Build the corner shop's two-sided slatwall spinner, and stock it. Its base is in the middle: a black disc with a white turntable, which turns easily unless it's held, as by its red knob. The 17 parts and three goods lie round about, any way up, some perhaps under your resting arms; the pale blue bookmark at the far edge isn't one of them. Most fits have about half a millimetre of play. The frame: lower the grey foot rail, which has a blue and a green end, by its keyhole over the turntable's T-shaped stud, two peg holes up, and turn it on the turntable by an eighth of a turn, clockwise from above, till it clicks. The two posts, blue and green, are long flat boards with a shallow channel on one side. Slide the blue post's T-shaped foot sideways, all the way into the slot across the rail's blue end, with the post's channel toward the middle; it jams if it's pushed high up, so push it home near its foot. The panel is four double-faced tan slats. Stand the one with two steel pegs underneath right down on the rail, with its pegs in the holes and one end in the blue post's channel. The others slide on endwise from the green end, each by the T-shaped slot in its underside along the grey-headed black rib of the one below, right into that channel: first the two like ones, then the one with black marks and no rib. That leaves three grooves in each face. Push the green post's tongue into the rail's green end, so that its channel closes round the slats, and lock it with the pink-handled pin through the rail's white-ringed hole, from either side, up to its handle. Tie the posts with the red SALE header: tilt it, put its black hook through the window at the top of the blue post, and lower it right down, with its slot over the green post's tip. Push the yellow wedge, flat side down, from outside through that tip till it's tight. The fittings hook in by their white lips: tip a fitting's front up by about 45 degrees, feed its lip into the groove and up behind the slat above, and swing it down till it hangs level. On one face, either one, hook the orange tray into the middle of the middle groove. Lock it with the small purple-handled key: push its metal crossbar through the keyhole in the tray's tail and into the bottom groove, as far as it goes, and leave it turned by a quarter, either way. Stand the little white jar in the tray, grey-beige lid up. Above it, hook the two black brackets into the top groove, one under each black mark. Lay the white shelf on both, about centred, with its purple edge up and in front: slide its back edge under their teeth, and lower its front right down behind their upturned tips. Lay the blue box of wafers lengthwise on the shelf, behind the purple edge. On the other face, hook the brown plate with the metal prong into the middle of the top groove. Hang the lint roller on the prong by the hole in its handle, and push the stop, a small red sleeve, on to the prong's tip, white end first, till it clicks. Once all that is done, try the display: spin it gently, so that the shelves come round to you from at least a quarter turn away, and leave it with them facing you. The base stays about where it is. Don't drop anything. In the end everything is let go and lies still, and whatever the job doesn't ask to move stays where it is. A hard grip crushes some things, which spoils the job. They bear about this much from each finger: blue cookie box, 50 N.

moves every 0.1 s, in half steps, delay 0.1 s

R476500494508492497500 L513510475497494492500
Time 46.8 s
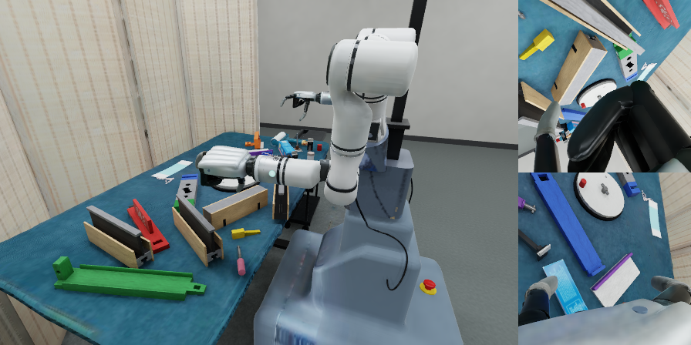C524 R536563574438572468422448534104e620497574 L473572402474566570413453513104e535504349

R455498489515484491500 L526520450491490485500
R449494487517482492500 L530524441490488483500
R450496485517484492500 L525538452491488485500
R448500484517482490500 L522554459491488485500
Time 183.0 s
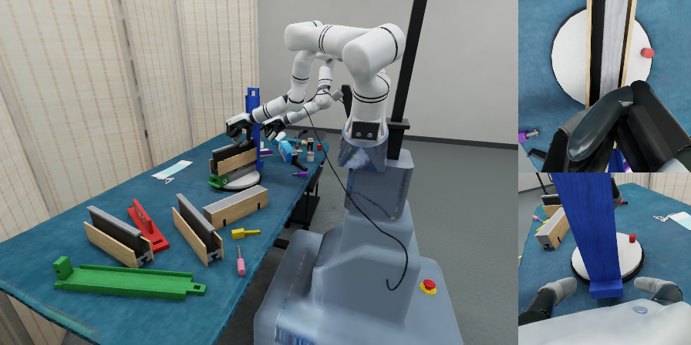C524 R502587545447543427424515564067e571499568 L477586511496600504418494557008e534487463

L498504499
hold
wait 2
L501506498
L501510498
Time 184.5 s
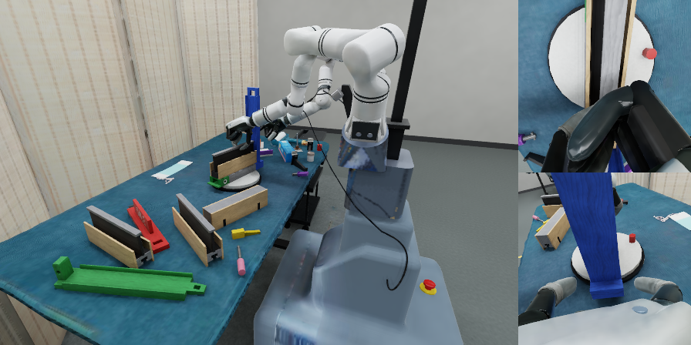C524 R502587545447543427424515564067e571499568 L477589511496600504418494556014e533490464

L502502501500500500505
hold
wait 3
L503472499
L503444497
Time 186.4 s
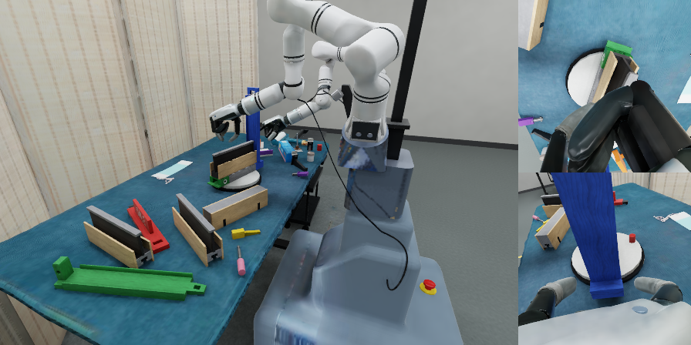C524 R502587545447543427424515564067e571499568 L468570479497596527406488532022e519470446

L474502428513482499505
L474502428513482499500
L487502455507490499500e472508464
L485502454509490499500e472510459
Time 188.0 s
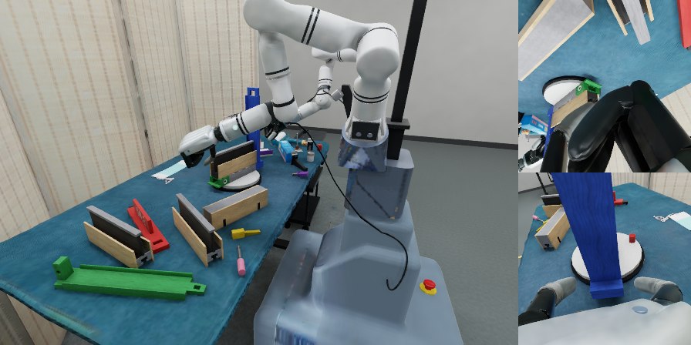C524 R502587545447543427424515564067e571499568 L453575433485580558401490488026e501479412

L475512431517482496500
L486508457507490499500
L487510455507490499505
L481512444514486497505
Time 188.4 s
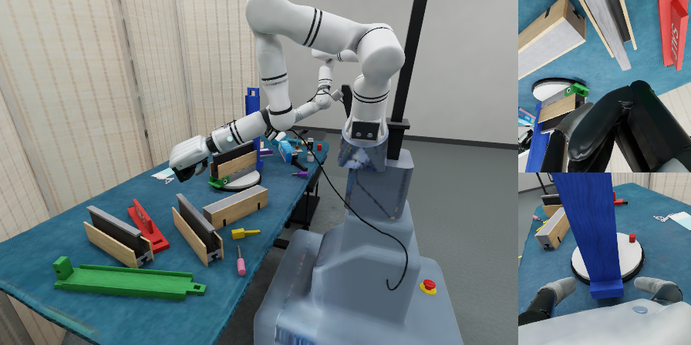C524 R502587545447543427424515564067e571499568 L449577422481575563403494478026e500481401

L476516424514482497500
L486508457507490499500
L486510457508490497505
L480514446514486497505
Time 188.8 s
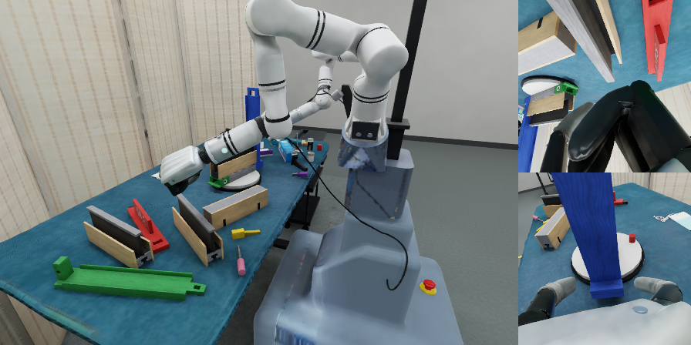C524 R502587545447543427424515564067e571499568 L446579411476569568405498468028e501483394

L478516425514482497500
L478518430515484496500
L475518431514484497500
L475518431514482497500
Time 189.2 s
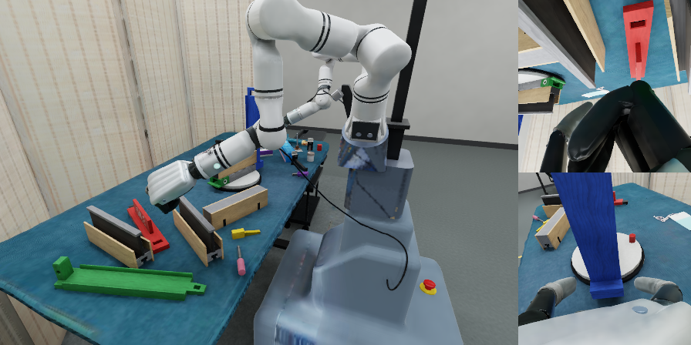C524 R502587545447543427424515564067e571499568 L441583398469562572410504458029e503486386

L487512460508490497500e511510470
L488516462508492497500e511512470
L478516449516486498500
L478520434514484497500
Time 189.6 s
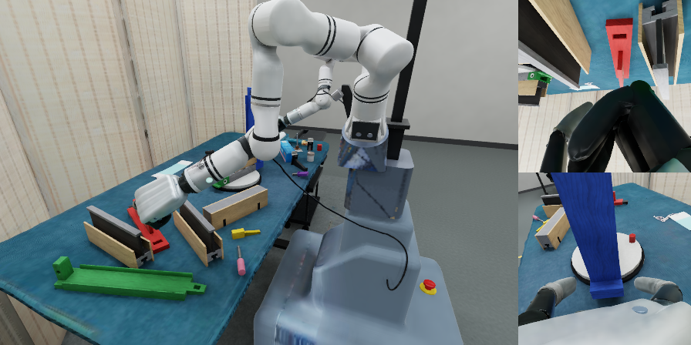C524 R502587545447543427424515564067e571499568 L437585388463556574414509450029e505489380

L489516460508490497500
L489514471505492498500
L485516474508492497500
L488516473508492497500
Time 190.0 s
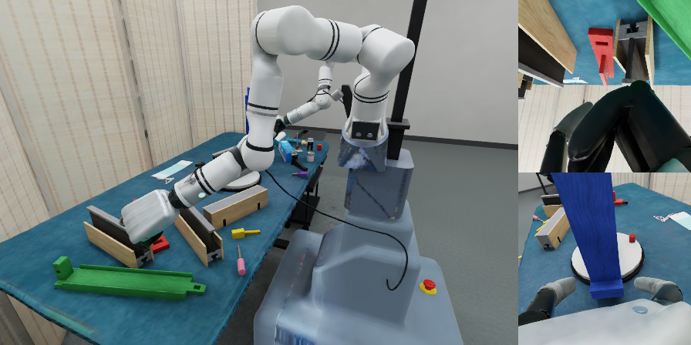C524 R502587545447543427424515564067e571499568 L433588379458551575418514444029e506492376

L490512478505494498500
L494512484504496500500
L495510487504496500500
L497510488
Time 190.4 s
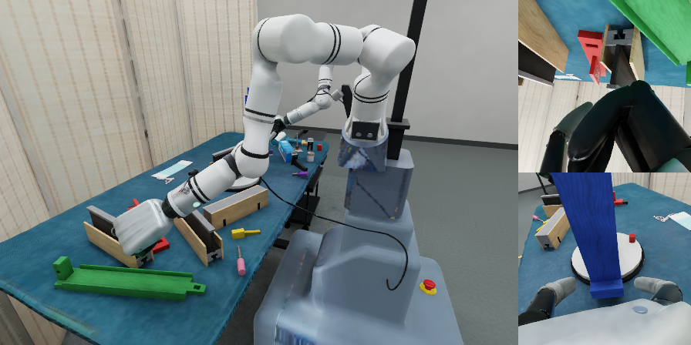C524 R502587545447543427424515564067e571499568 L431590375455548575421517441029e507495375

L495508487503498499500
L495508487503496497500
L496508489
L496504494
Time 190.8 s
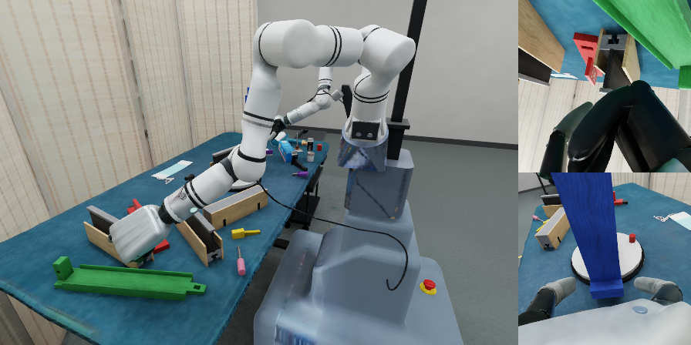C524 R502587545447543427424515564067e571499568 L430592373454547575422519440029e507496374

hold
hold
hold
L494510513502498501500
L487516525
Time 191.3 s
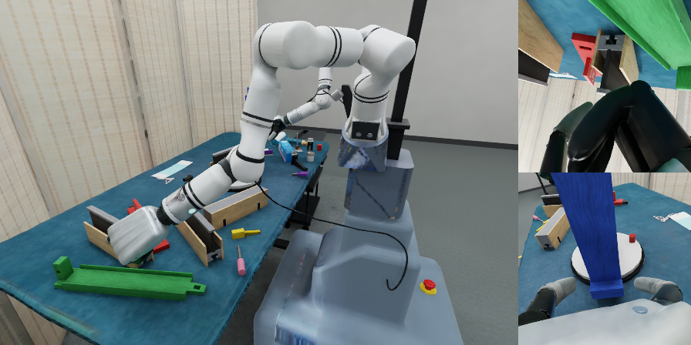C524 R502587545447543427424515564067e571499568 L429593373453547575423519440029e507497374

L485516529
L484510522
L488508517
L491508516
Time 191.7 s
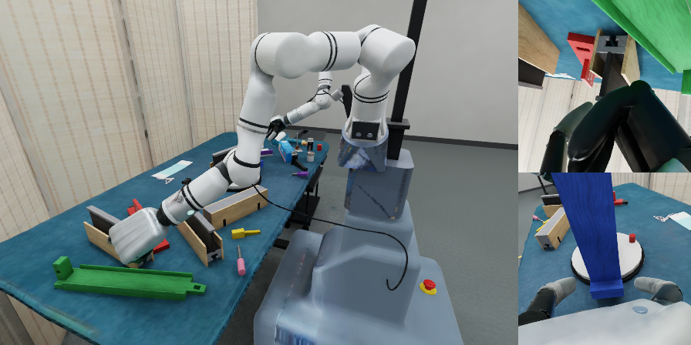C524 R502587545447543427424515564067e571499568 L427595377453546575423519439029e506500377

L493508512
L496506509
L493504510
L492504509
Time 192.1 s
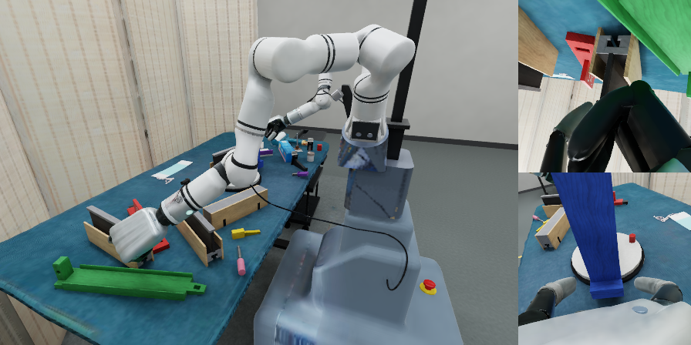C524 R502587545447543427424515564067e571499568 L425597379453546575423519439029e505502378

L493506512
L497504507500500500468
L498502504500500500468
L500500500500502500488
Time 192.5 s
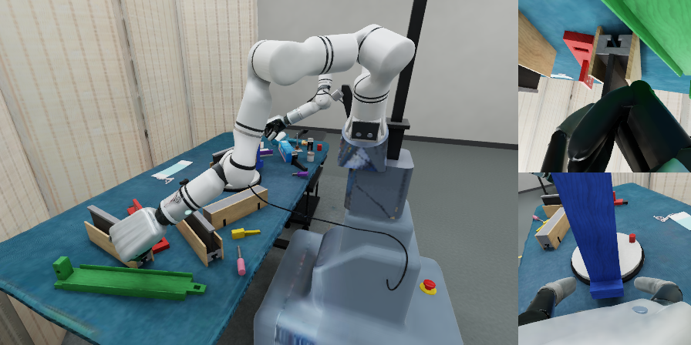C524 R502587545447543427424515564067e571499568 L424598381452546575423519439017e504503380

L501500503500502500487
L500500500499500497487
hold
hold
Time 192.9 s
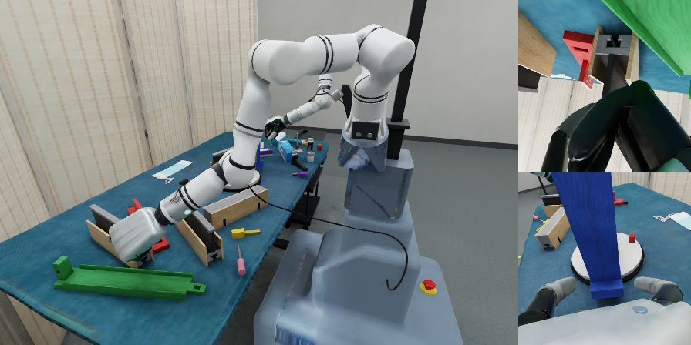C524 R502587545447543427424515564067e571499568 L424598381453546575423520439017e504503380

hold
hold
L510500498
L517500496
L517500492
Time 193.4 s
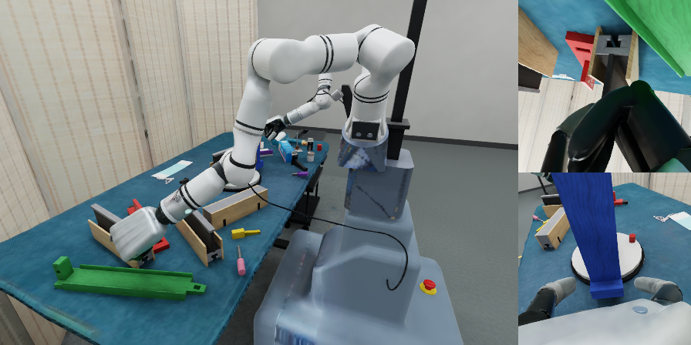C524 R502587545447543427424515564068e571499568 L425597381454547575423520440017e504502379

L510500491
L510500491
L513500490
L514500488
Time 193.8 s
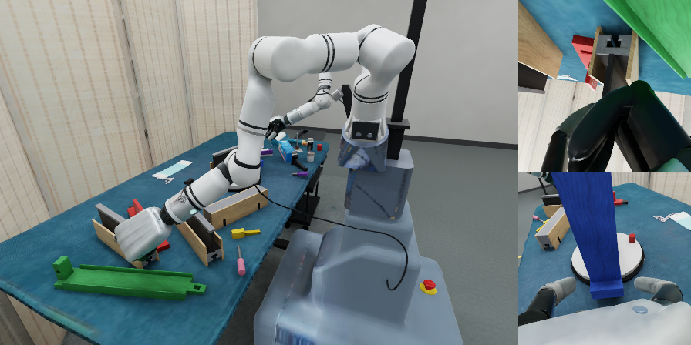C524 R502587545447543427424515564068e571499568 L428598381454547575422520440017e505502379

L511500490
L506500492
L503500493
L502500494499498502523
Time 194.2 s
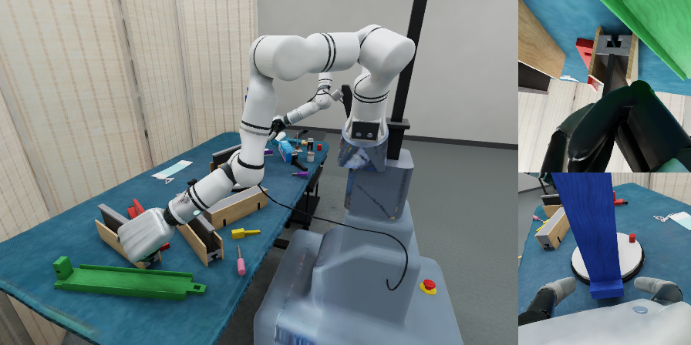C524 R502587545447543427424515564068e571499568 L429598380454547575422520440017e505501378

L501500494499498502523
L501500494500498500513
L500500496500500500505
L499498497
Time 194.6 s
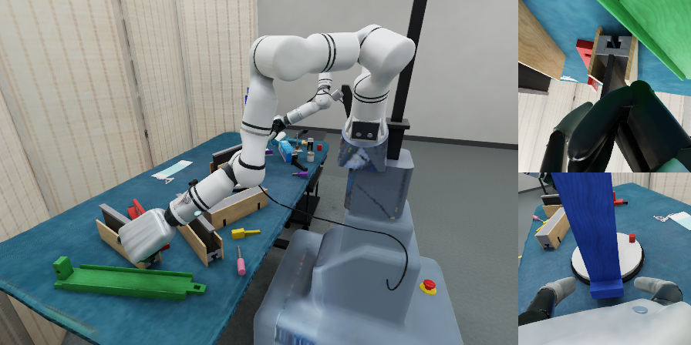C524 R502587545447543427424515564068e571499568 L430598380454547575423520440029e505501378

L497498497
hold
hold
hold
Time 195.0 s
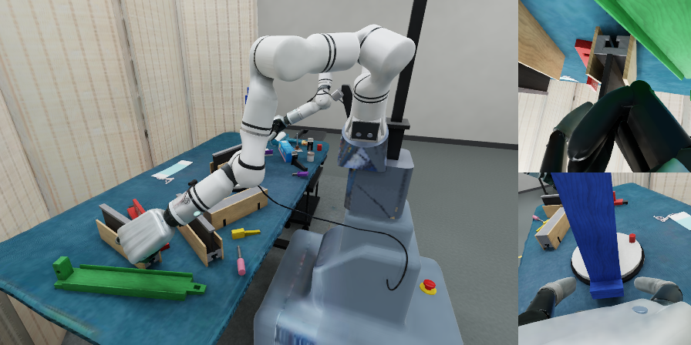C524 R502587545447543427424515564068e571499568 L429598379454547575423520440029e506501377

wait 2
R486486477500502511511 L514488482
R472472453499502522511 L529478463501500503500
R477476453498500519507 L526478461
R480496465500500515515 L536480468501500503500
R479512467500500515515 L549476467500500504500
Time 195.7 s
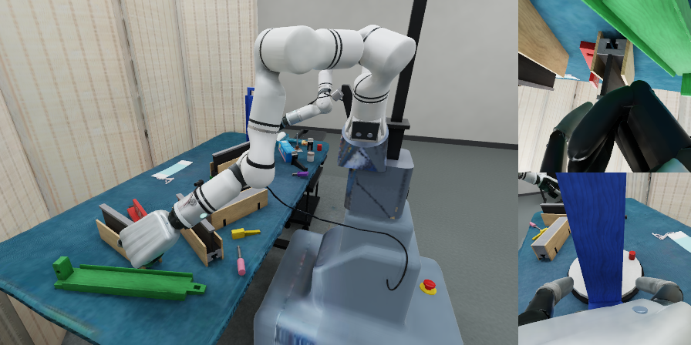C524 R497584538442537428424505564075e569506566 L435594373453546576422519440029e508498372

R478518460497500516509 L558478457499498506500
R484510476500500511500 L535486474
R490510483501500509506 L537502475500500504500
R487512486500502511506 L549512473501500509500
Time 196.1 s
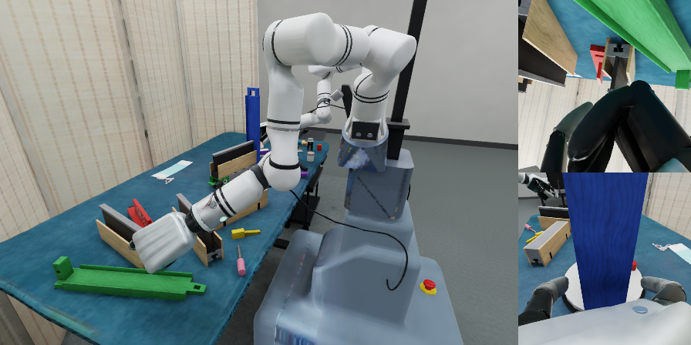C524 R494586532439531427423498564084e568516562 L444591367451544575422517440029e513497366

R488516482499500508505 L560524467501500507500
R477512497499494506500 L535514485
R467510510499488506500 L509502495
R479508508503492503500 L498498504
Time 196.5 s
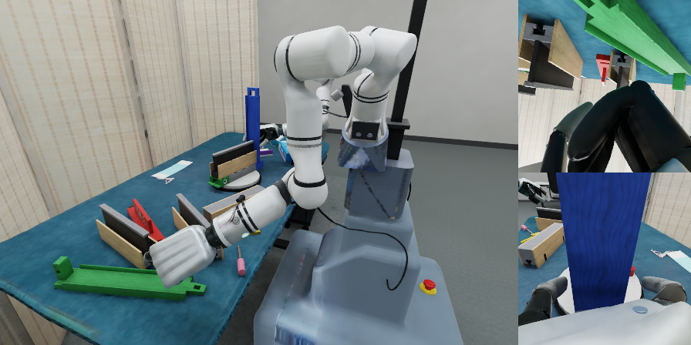C524 R490588531439527426422495562086e568521560 L452594362449542576422514440029e517501362

R486504507502492501500
R486502507498490499500
R482500516502488501500
R483500514502490501500
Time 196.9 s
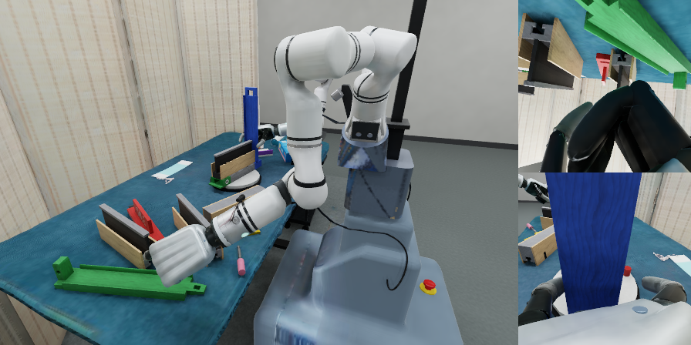C524 R486589533443526422418494557086e567520560 L452593362449541576421514440029e517502362

R484502513504490500500
R491500505503494499500
R493500506502496501500
R491500505500494500500
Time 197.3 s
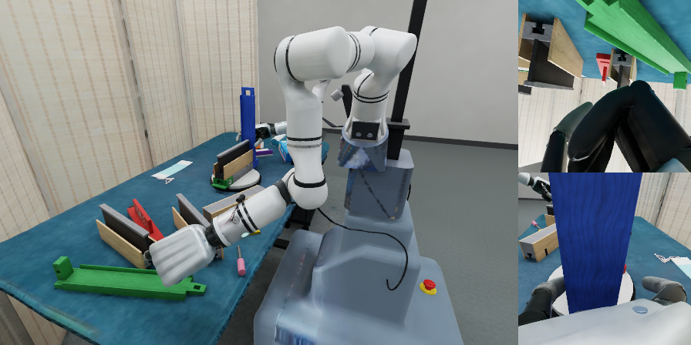C524 R484589535447526419415493553086e567519560 L452594362449541576421514440029e517502362

R488502508500492500500
R491500505
R492500503
R493500501501496498500
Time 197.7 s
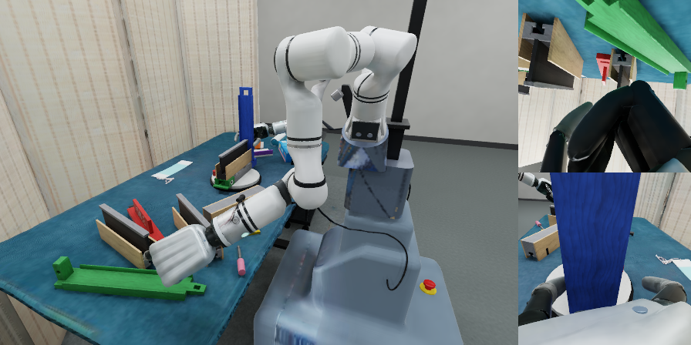C524 R482589536450526417414493550086e566518560 L452594362449541576421514440029e517502362

R495500502
hold
hold
hold
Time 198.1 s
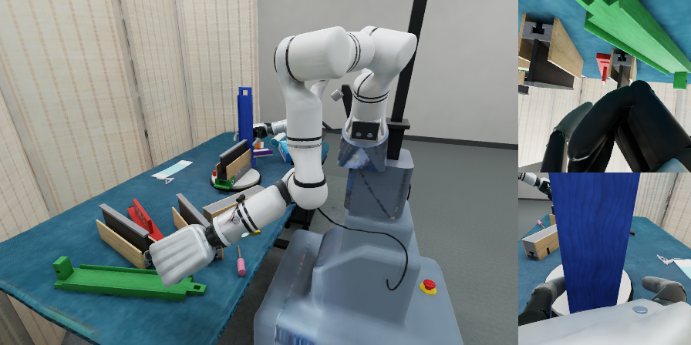C524 R481589536452527417413494548086e566518560 L452594362449541576421514440029e516500363

R518500503504508500500 L477486514494500489500
R539498506509514499500 L453474528486502477500
R533498505503512499500 L454468526489502484500
R521494533505506498500 L460478522493502486500
R520490559512504498500 L460486522491500481500
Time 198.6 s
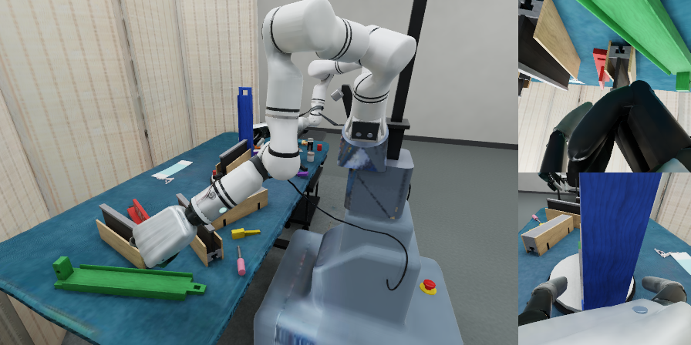C524 R487589538447531421416492553086e568517562 L445590367456552573422519440029e511490369

R525492574514504497500 L442470529489502484500
R519498543508500497500 L463480519495502491500
R515514541511500496500 L463486519493500491500
R515528552516502494500 L455490524490500483500
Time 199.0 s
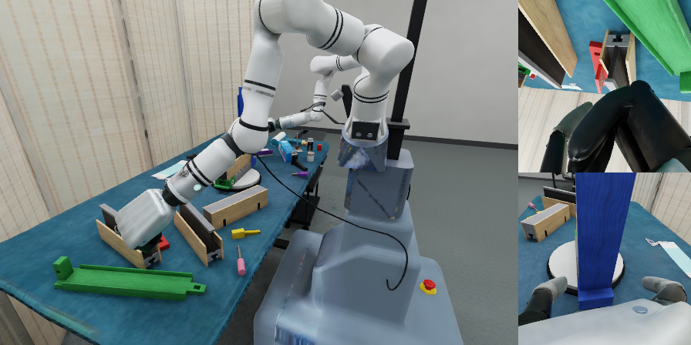C524 R490588549447538425416489554086e571513565 L436586371463561570424522439029e507483378

R516532564518504495500 L437482540493502486500
R509520534510502498500 L446494535490502483500
R505510509 L455506533488502482500
R502504496 L461504531491502485500
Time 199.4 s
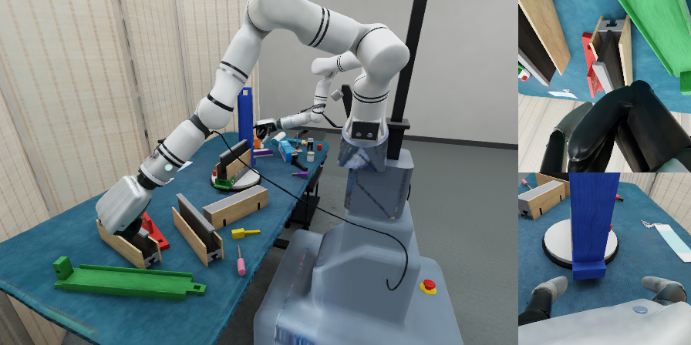C524 R492592558446546429417486554086e572514566 L425584377471570565426527438029e502482392

L471506522493502486500
L479508517492502488500
L487512516494502489500
L490512513494502489500
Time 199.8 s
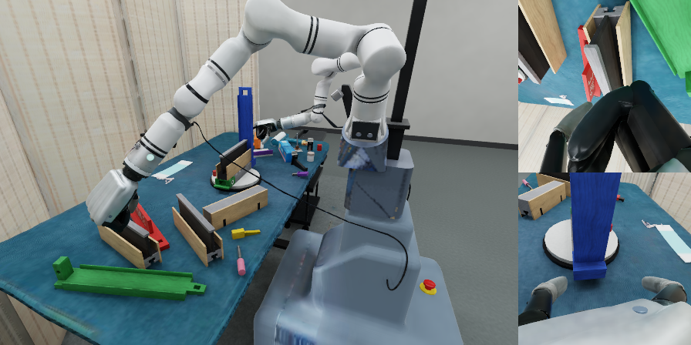C524 R492593558447546429417486554086e572514566 L419586382478576562428530438029e499487403

L492508509495500491500
L493508510496500494500
L494508508496502494500
L492508508495502491500
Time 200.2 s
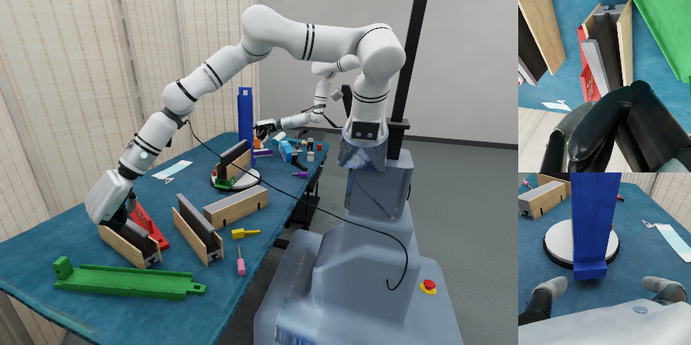C524 R492593558447546429417486554086e572514566 L417588384483579559429532437029e498493407

L494506504496500494500
L500506500
L503504497
L502502496
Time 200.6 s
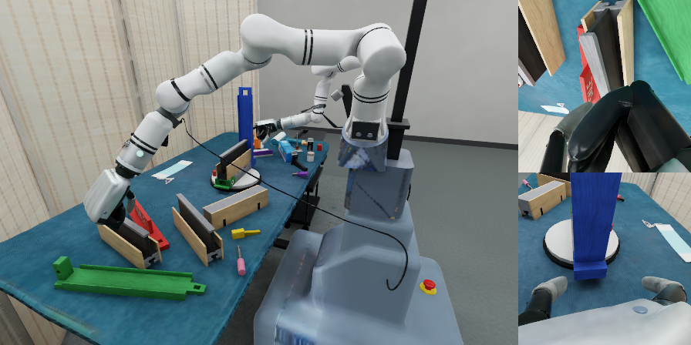C524 R492593558447546429417486554086e572514566 L415589386486580558429533437029e498496407

L502500496
L503500497
L503500497
hold
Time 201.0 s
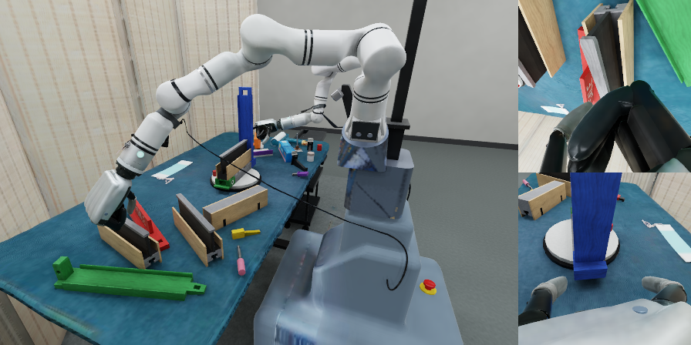C524 R492593558447546429417486554086e572514566 L416589386486580558430533437029e498496407

L496496498
hold
hold
hold
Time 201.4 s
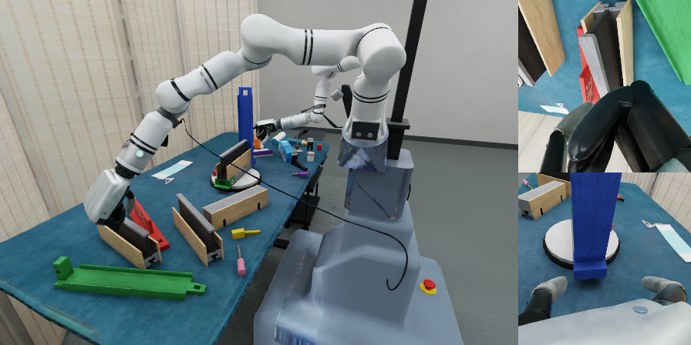C524 R492593558447546429417486554086e572514566 L416589385486580558429533437029e498497407

hold
L500516511
L497526518
L499530522
L498524514
L499520513
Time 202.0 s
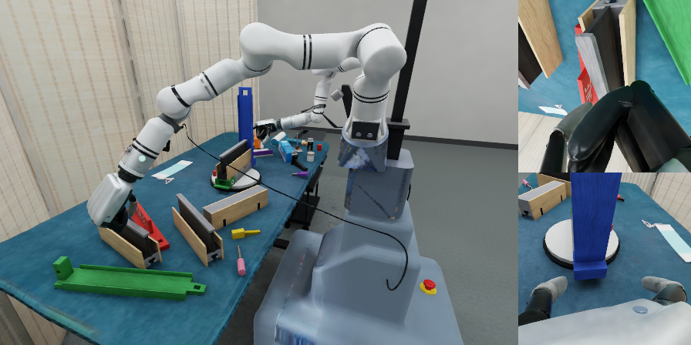C524 R492593558447546429417486554086e572514566 L415592388485580558430533437029e498501409

L500518511
L500516511
L501512507
L501512507
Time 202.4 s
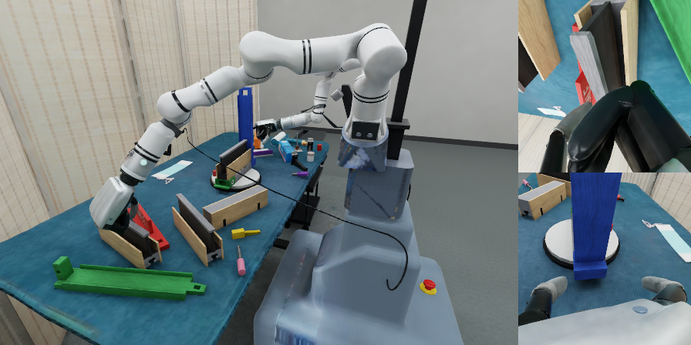C524 R492593558447546429417486554086e572514566 L414595390485580558430533437029e498504409

L499514508
L501516509
L502510505499500497468
L501504503499500497468
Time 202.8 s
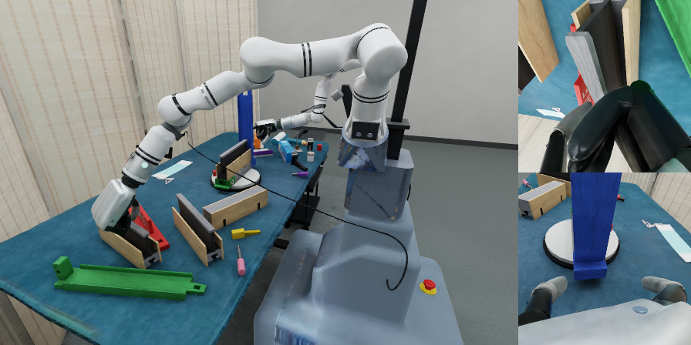C524 R492593558447546429417486554086e572514566 L414597392485580558430533437023e499507409

L501502503500500500488
L501504503500500500488
L501502503500502500488
hold
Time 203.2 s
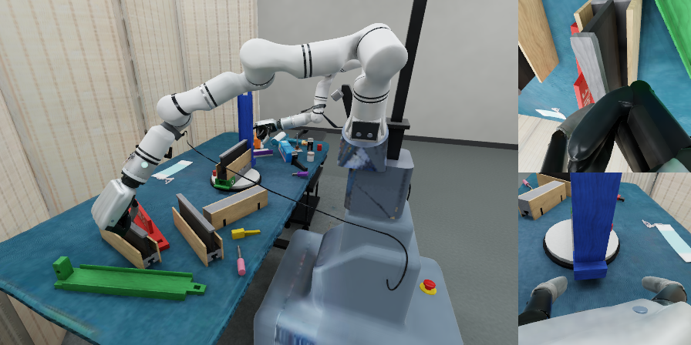C524 R492593558447546429417486554086e572514566 L414597392486581558430533437017e499507409

hold
hold
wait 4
L501480503
L501458503
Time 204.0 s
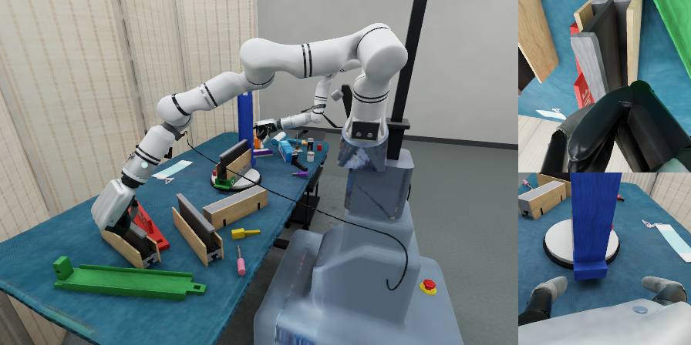C524 R492593558447546429417486554087e572514566 L415597392486581558430533437017e499506409

L494438499
L486430498
L487456499
L490480498
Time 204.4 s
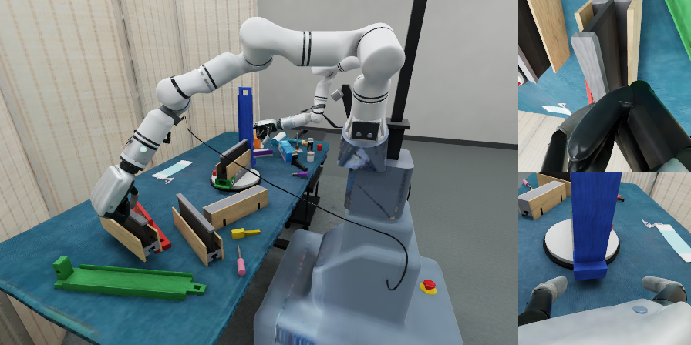C524 R492593558447546429417486554087e572514566 L415588392487581558430534437017e498497411

L494492498
L493492497
L490490498
L490490498
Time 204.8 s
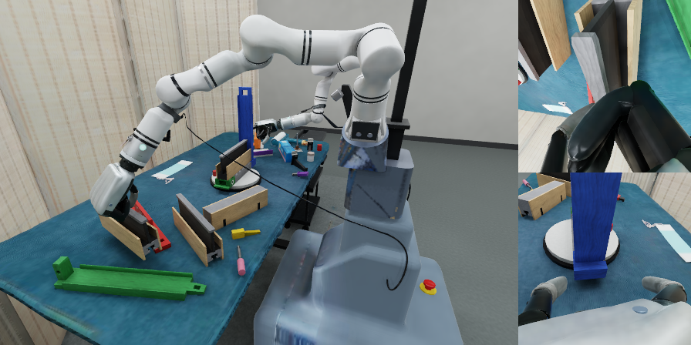C524 R492593558447546429417486554087e572514566 L415588392487580558430534437017e498496411

L495494496
L497496497
L499498497
L498498499
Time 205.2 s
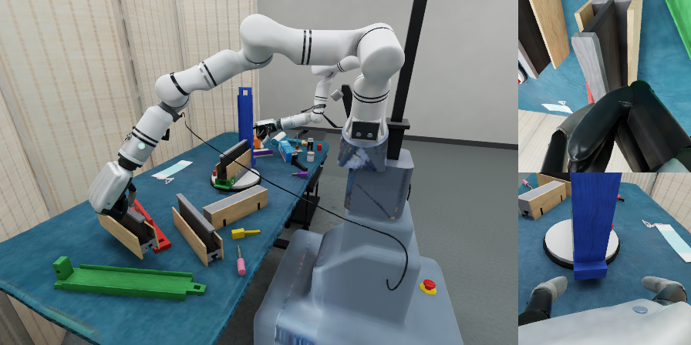C524 R492593558447546429417486554087e572514566 L414587392486580558430533437017e498496411

hold
hold
hold
hold
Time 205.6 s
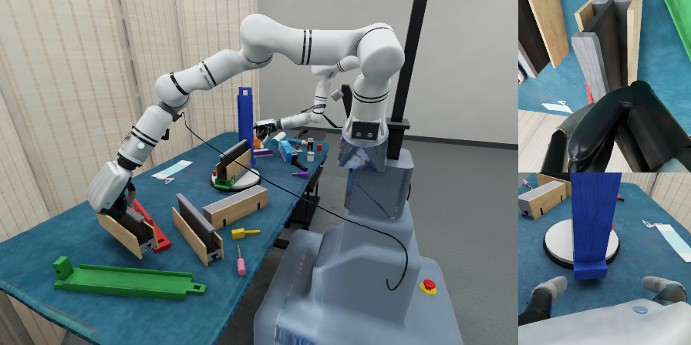C524 R492593558447546429417486554087e572514566 L414586392486580558429533437017e498494411

L515466520500516500490
L530430541500532500490
L529416560505536504490
L531428564505536504490
L539450560504534502490
